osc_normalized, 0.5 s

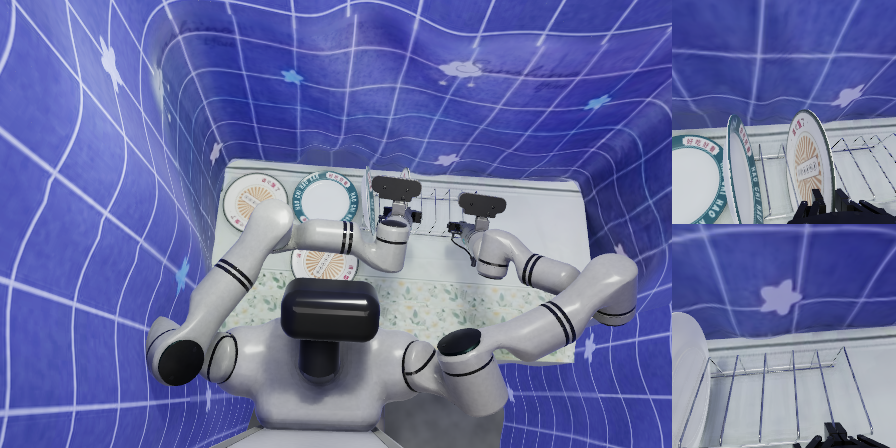R 364 -329 107, 49 -5 -87, -9 -100 0, 3. L 371 -172 176, 51 -18 -84, -15 -98 12, 18. Camera -46 -24 1292, 32 1 -95, 4 -100 0

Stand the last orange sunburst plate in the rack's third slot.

[0.000, 0.000, 0.000, 0.000, 0.000, 0.000, 1.00, 0.000, -0.014, 0.295, 0.002, 0.001, -0.001, 0.44]
